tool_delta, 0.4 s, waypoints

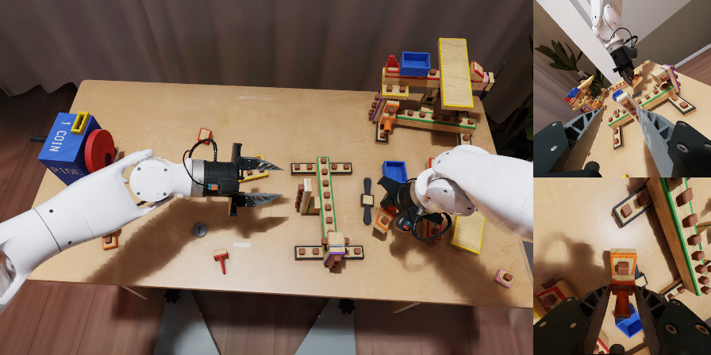R 284 762 320, -14 97 20, -81 -23 55, 30. L 22 670 348, 96 27 10, -8 60 -80, 49. Camera 829, 0 88 47, 100 0 0

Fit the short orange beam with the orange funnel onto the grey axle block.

R521506501488534536470 L517559533511512548501
